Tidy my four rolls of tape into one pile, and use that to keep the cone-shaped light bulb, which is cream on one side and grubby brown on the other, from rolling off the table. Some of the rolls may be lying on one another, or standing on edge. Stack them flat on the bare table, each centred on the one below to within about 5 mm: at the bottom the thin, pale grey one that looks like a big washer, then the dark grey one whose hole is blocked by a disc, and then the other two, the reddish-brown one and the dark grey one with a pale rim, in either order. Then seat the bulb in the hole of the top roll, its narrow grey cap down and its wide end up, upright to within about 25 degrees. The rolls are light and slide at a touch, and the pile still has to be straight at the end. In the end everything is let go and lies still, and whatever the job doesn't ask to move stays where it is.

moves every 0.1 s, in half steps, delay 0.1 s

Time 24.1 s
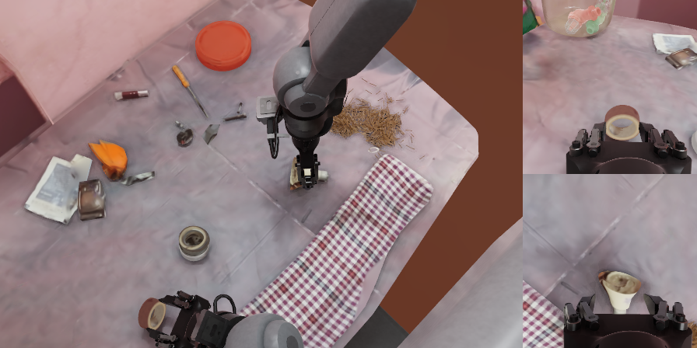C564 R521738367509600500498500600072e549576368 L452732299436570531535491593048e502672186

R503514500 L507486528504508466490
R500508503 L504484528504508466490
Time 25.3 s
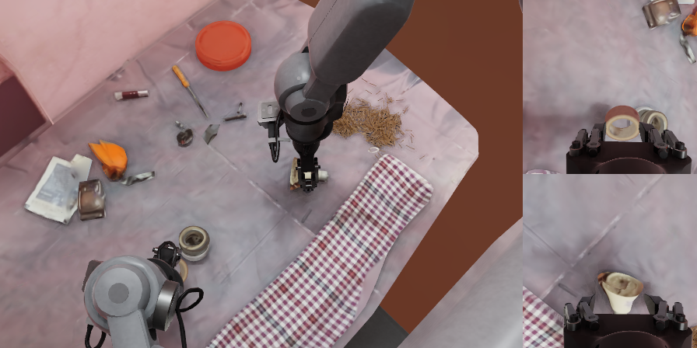C564 R521740367509600499498501600072e547578368 L462726317501594534517467593048e481674206

L508494527488474475490e455490548
L504496523487476479490
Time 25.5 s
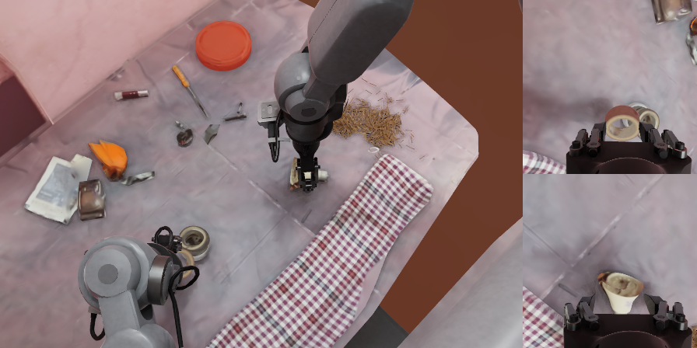C564 R521740367508600500498501600072e547578368 L462725319505595531507468595048e479673210

L511498524486474476490
L512498522486474476490e420464527
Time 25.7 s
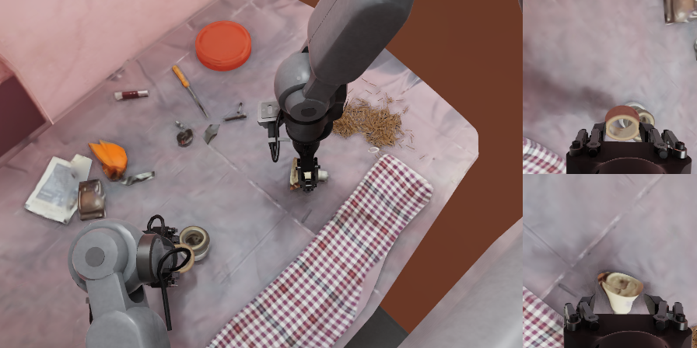C564 R521740367508600500499501600072e547578368 L465724323513595527492474596048e472671215

L503500517485476478490e427462525
L505498521487476479490
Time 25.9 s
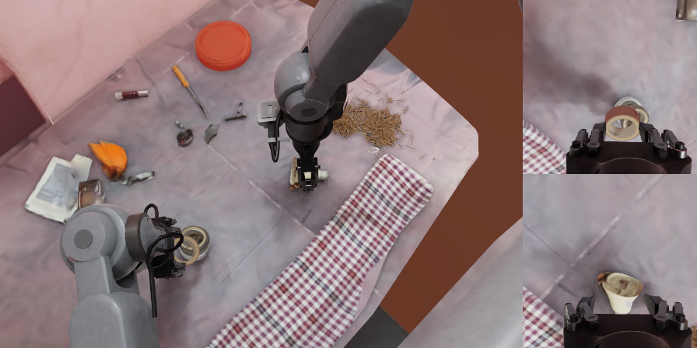C564 R521740367508600500499501600072e547578368 L465724325519595524481480596047e466668218

L508498527485474478490
L514498526486474476490e463474537
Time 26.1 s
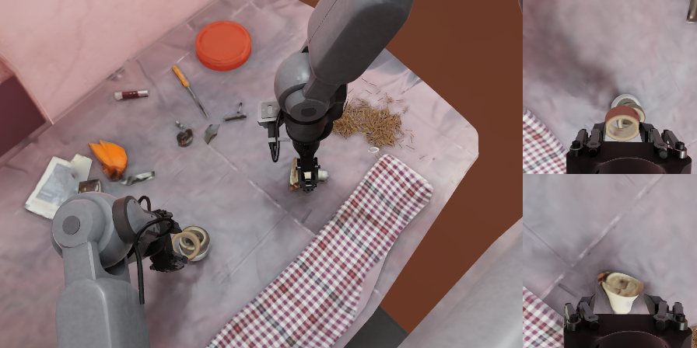C564 R521740367508600499499501600072e547578368 L467723328525594521470487594047e462665222

L508500524486476476490e467476532
L502504510491486489490
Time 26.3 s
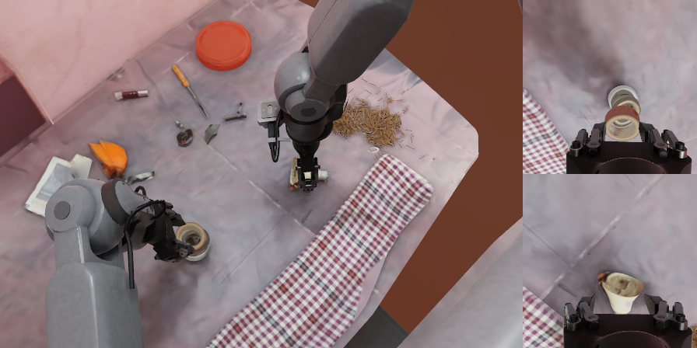C564 R521740367508600499499501600072e547578368 L468722331532593520460494592047e459663225

L497512506496494496490
L504518504497496494490e483488503
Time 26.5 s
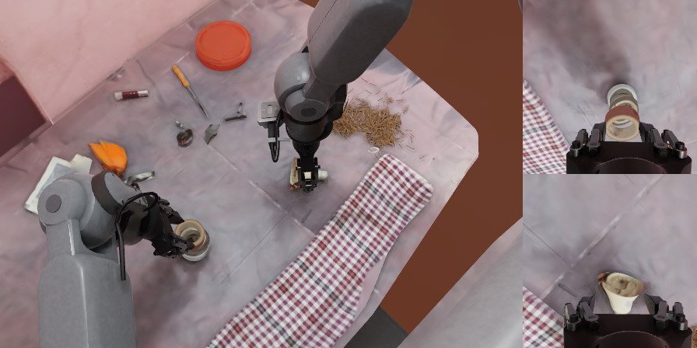C564 R521740367508600499499501600072e547578368 L468723331532593519458496591047e457662226

L503518503497496494490e479484502
L496518499496496499490
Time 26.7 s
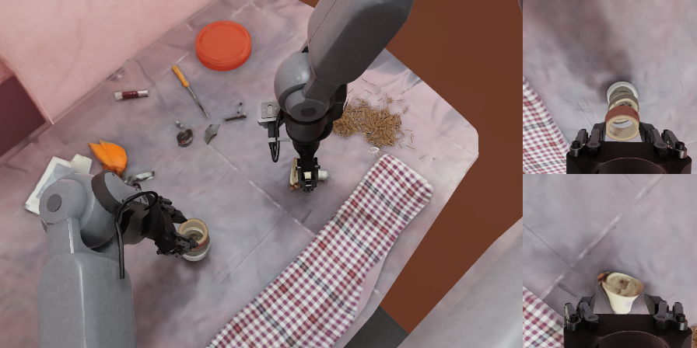C564 R521740367508600499499501600072e547578368 L468724332534592519457498590047e456661227

L501514501
L503512503499498499490
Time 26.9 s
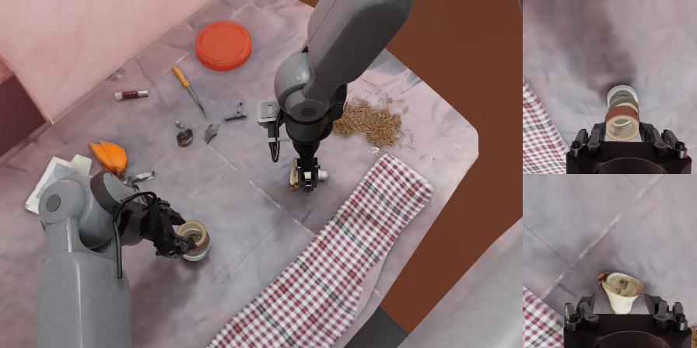C564 R521740367508600499499501600072e547578368 L468726332534592519455499590047e456661227

L503512503498496496490
L503512503e493494502
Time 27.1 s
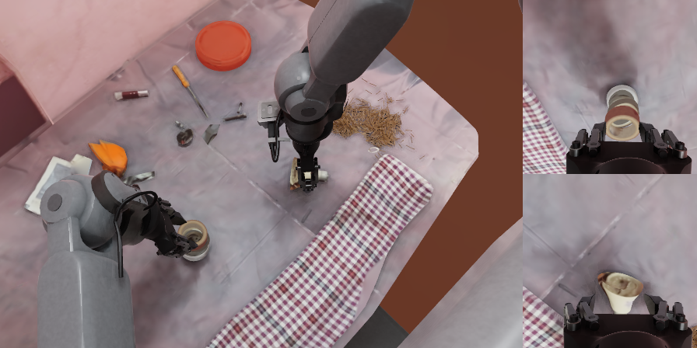C564 R521740367508600499499501600072e547578368 L468727333535592519455499589047e456661227

L501510501e490492502
L499506499
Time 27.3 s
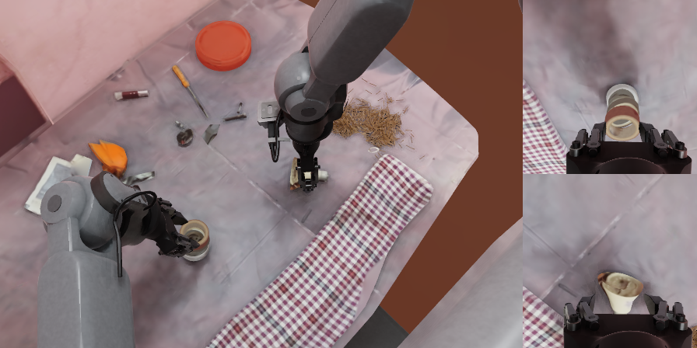C564 R521740367508600499499501600072e547578368 L469727333536591519454500589047e456661227

L500504497
hold
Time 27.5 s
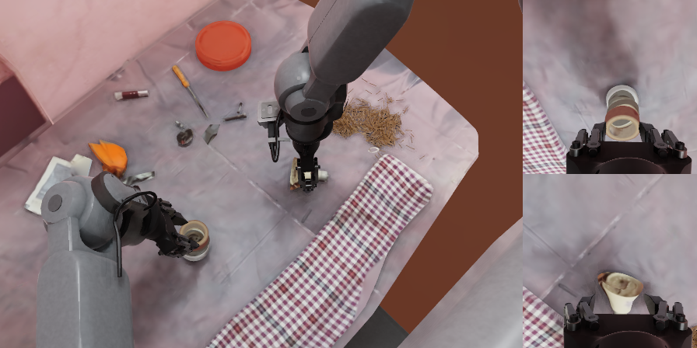C564 R521740367508600499499501600072e547578368 L469728333536592519454500589047e455660227

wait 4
R500500500500502500460 L500500500499500499526
R500500500500502500460 L500500500499500499526
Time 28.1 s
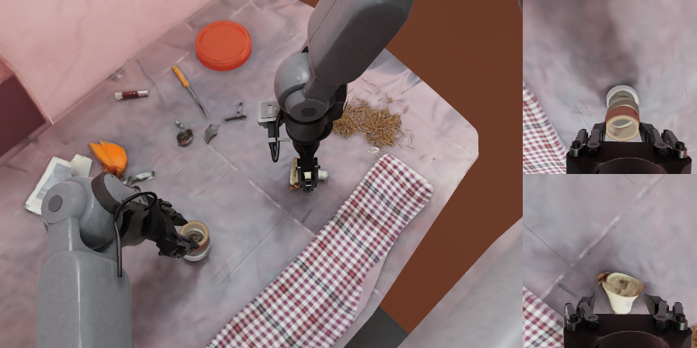C564 R521740367508600499499501600061e547578368 L468728333536591518454500589049e455660228

R500500500501500499460 L500500500500500500522
R500500500501500499460 L503500500500500500507
